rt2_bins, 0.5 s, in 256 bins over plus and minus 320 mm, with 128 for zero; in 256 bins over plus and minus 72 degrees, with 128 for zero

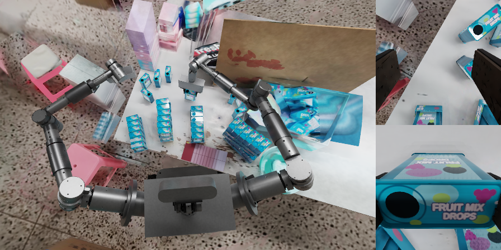R 593 -65 103, -1 4 -100, -34 -94 -3, 70. L 645 316 232, 26 6 -96, 19 -98 -1, 61. Camera -4 -3 1340, 29 -2 -96, -8 -100 0

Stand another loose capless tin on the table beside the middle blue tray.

0 124 130 123 127 132 121 46 128 128 128 128 128 128 58
